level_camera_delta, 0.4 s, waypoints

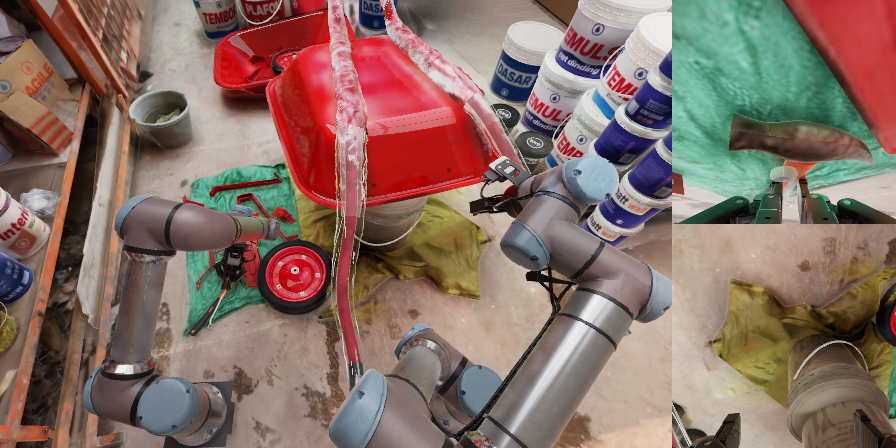R 376 667 490, -5 88 47, -100 -2 -6, 87. L -433 1241 540, -24 60 -76, 95 0 -30, 14. Camera 1275, 0 83 56, 100 0 0

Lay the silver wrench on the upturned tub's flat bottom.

L500484500500500500486
